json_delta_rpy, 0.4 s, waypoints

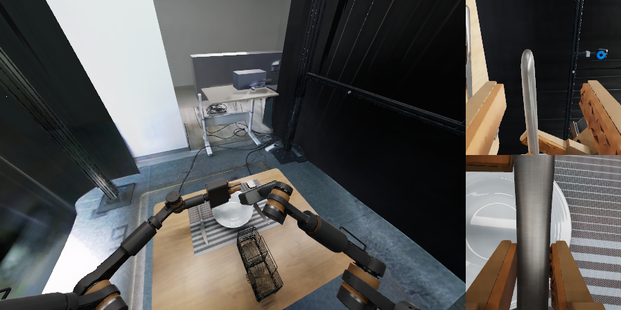R 557 -76 164, 52 25 -82, 43 -90 0, 14. L 601 -26 168, 39 -92 0, 0 0 100, 33. Base. Camera 145 -1 741, 77 0 -64, 0 -100 0

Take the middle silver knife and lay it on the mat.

{"right": {"position": {"x": 0.1, "y": 0.0, "z": -0.1}, "grip": 0.00}, "left": {"position": {"x": -6.8, "y": 13.4, "z": 4.9}, "rotation": {"roll": 0.0, "pitch": 0.1, "yaw": -0.3}, "grip": 0.44}, "base": {"forward": -0.1, "left": 0.1, "turn_left": 0.0}}
